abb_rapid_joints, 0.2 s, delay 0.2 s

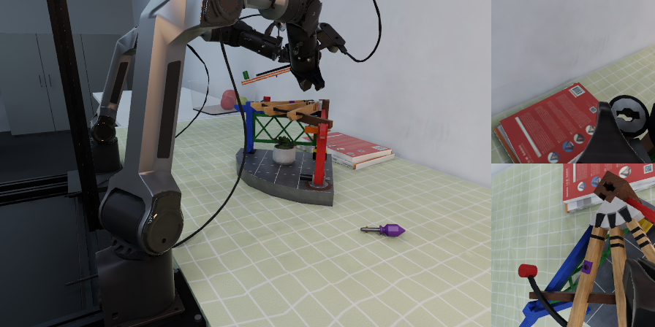R joints 25 105 -101 22 46 20, 450 -19 244, 49 50 -71, 4 -83 -56, 0. L joints -2 114 -107 -60 41 61, 559 158 293, 73 -58 -35, -60 -80 7, 29. Camera -46 -676 337, 42 84 -34, 89 -45 0
T_ROB_R: MoveAbsJ [25.0,105.3,-101.2,21.7,45.7,20.1], vmax, fine, tool0;
T_ROB_R: g_MoveTo 0.0;
T_ROB_L: MoveAbsJ [-2.0,113.7,-107.4,-59.7,41.0,60.7], vmax, fine, tool0;
T_ROB_L: g_MoveTo 29.4;

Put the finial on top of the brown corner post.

T_ROB_R: MoveAbsJ [23.5,101.3,-95.2,25.7,43.7,29.1], vmax, fine, tool0;
T_ROB_L: MoveAbsJ [-11.4,117.3,-118.1,-39.3,44.9,39.7], vmax, fine, tool0;
T_ROB_L: g_MoveTo 0.0;
